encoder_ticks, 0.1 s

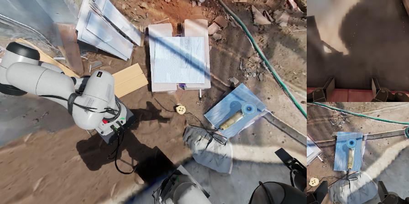R joints -6 -64 -5 -159 0 124 -9, 349 -362 655, 50 -1 -87, -2 -100 1, 90. L joints 121 67 -20 -141 -32 214 -25, -68 614 7, -2 5 -100, 23 97 5, 71. Camera 63 17 1199, 17 17 -97, 72 -69 0
1974,1319,1987,239,2043,3459,1944,90,3424,2814,1826,449,1680,4478,1759,71

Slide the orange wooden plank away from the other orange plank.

1974,1319,1987,239,2043,3459,1944,90,3395,2843,1829,445,1674,4485,1716,70
